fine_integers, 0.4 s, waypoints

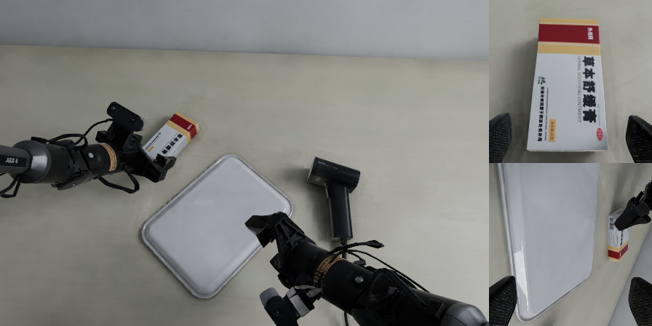R 204 -41 121, 49 61 -63, 39 49 78, 86. L 406 204 42, 61 -35 -71, -50 -87 1, 90. Camera 13 -21 704, 50 4 -87, 9 -100 0
20442,-4054,12121,8675,24491,11760,8566,40647,20428,4186,26452,-6961,10784,8963

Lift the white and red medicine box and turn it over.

20430,-4080,12093,8693,24493,11752,8586,42639,19349,1916,26506,-6964,10768,8878
